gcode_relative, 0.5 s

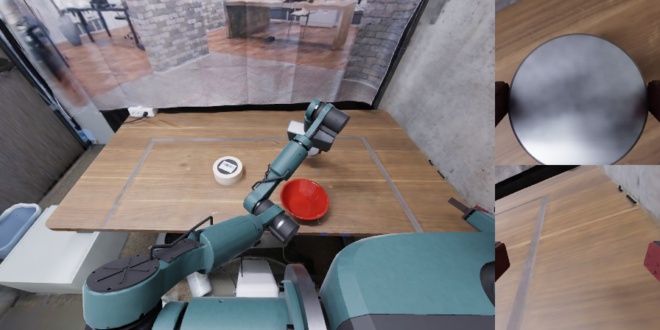R 325 -410 88, 94 2 -35, -9 -95 -31, 86. L 586 20 95, 42 -22 -88, -45 -89 0, 84. Camera 0 247 624, 68 2 -73, 1 -100 -2

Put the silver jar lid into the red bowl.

T2 G91 G1 X-56.6 Y12.9 Z6.9 A2.7 B-1.9 C0.6 S72.6
